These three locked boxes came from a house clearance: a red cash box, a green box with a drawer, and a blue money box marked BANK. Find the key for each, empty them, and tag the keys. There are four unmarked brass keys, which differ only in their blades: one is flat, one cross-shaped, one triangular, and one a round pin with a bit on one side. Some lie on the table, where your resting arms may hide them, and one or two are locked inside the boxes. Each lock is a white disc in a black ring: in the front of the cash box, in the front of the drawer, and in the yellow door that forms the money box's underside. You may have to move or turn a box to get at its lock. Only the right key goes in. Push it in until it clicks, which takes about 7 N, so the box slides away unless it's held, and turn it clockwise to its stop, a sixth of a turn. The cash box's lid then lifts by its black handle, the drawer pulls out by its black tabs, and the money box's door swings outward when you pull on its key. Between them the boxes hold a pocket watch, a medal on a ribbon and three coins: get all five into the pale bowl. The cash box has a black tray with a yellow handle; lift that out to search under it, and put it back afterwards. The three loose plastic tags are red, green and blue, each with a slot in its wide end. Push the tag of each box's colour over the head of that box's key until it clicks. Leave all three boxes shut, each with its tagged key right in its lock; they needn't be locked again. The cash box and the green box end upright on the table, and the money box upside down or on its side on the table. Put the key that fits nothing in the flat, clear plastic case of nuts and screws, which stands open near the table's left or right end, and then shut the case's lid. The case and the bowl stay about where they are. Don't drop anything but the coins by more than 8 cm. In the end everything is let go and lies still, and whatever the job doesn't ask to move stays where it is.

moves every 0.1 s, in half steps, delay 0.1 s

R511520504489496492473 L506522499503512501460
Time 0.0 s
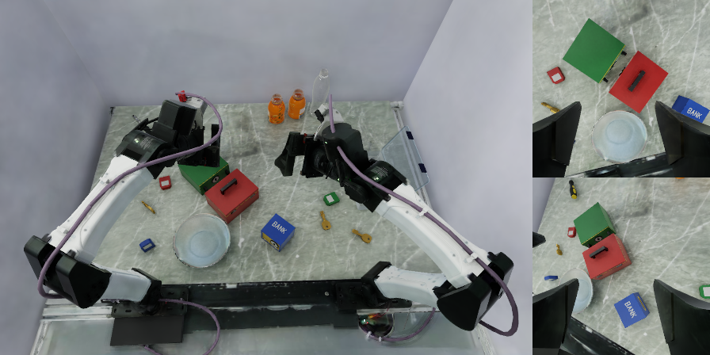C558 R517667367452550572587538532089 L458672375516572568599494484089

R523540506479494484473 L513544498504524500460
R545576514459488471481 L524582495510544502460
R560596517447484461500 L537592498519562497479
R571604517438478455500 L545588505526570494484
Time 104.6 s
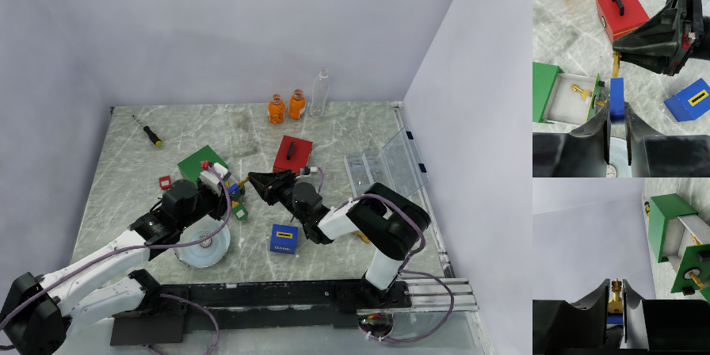C558 R490697374438510578498599486012 L478694358560536572578496438014

R488484488503492505490 L510480511
R488484488503492505490 L510480511
R488484490503492505490 L510480511
R488484490503494505490 L510480511
R488484490503494505490 L510480511
R488484490503494505490 L510480511
R488484490503494505490 L510480511
R488484490503494505490 L510480511
R488486490503494505490 L509480509
R488486490503494505490 L509480509
R488484490503494505490 L498480496
R488484490503494505490 L488478484
R488486490503494505490 L475478472
R492494493 L466486463
R498506501 L475500463
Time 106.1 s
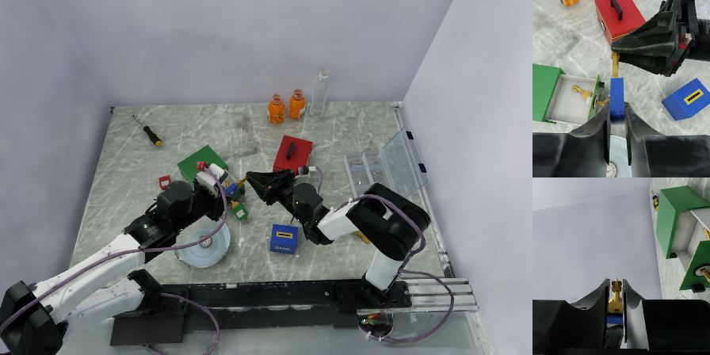C558 R488692371434504575493599489012 L476689355562532572577496436014

R508518512495504494490 L488512466
R517524525494512492490 L503518470494498505490
R521524530494516492490 L509520473494496505490
R521522530494516492490 L505520479493496504490
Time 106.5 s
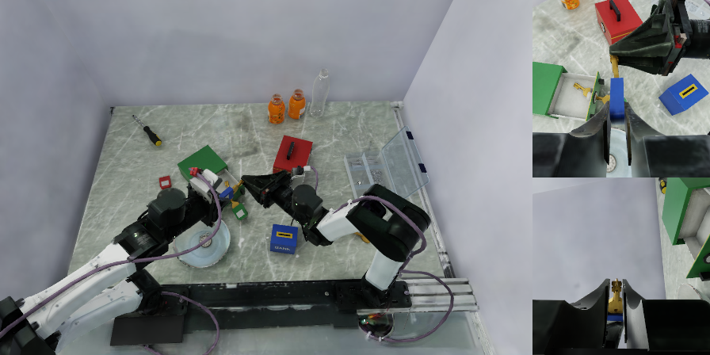C558 R485692368429504571493599488012 L474688352561531573577497437014

R520518528496516493490 L505516484494500501490
R517510525497514495490 L503514501494498501490
R512502519501512497490 L502516517494498501490
R506498513502506499490 L502516526496496500490
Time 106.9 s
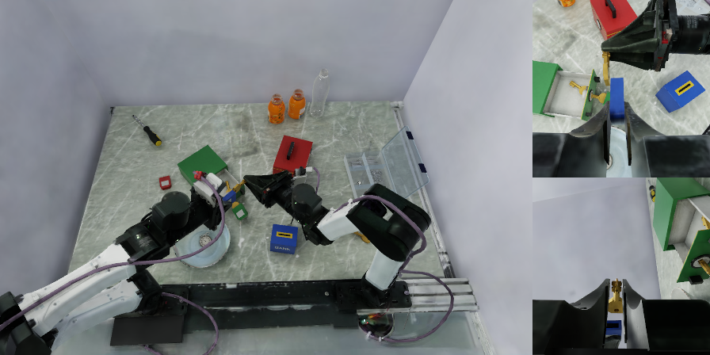C558 R487695371434509574496599485012 L476690350561533572577498436014

R503496505 L503508530
L505496520
L504488512505502496490
R498498496 L502488508
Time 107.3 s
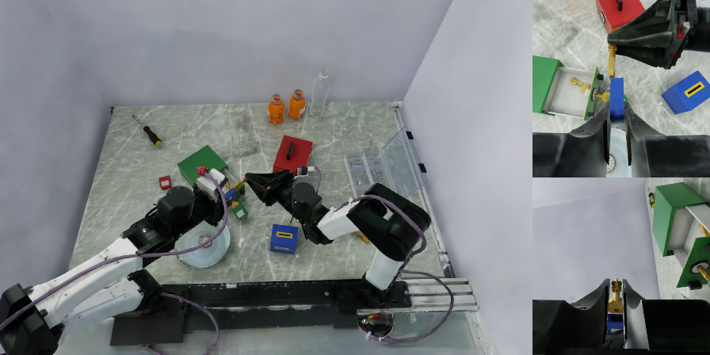C558 R488695372435508576496599486012 L476692354559536572578496438014

R498498496 L500490504
R498498496 L502492504
R498498496 L502492504
R498498496 L502492504
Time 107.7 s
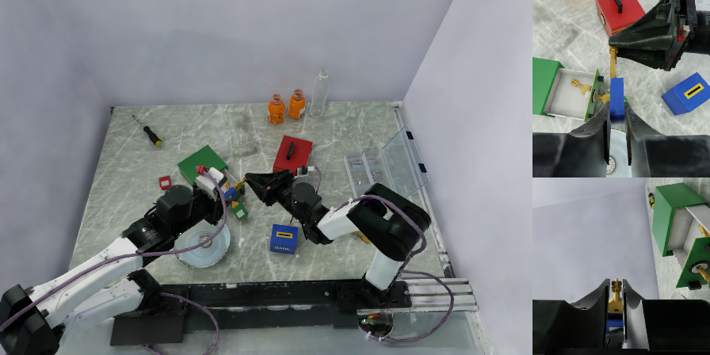C558 R488695372435508576497599486012 L476692354560535572578496437014

R498498496 L502492504
L502492504
L501494502
L501494502
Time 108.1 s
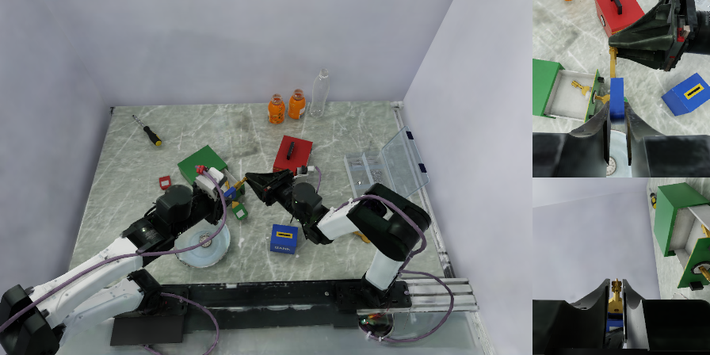C558 R488694372435507576496599487012 L476692354560535572577496437014

L501496502
R499504498 L500496500
R499504498
R499504498
R499504498
R499504498
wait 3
L499496507504500498490
L499494512507498496490
L498494514507498496490
L500498509
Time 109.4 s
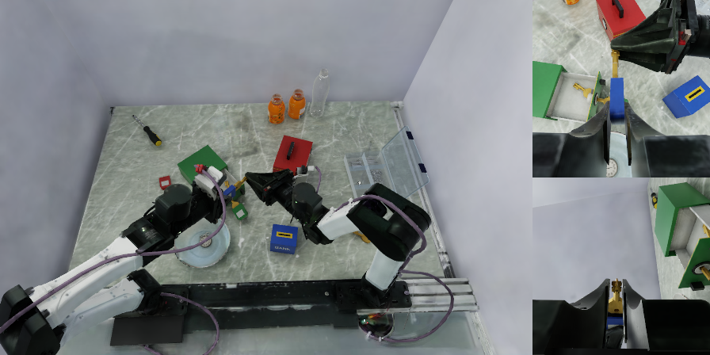C558 R488694372435507576496599487012 L476690356560532573578497437014

L502508508
L504514507
L505514511
L508514512
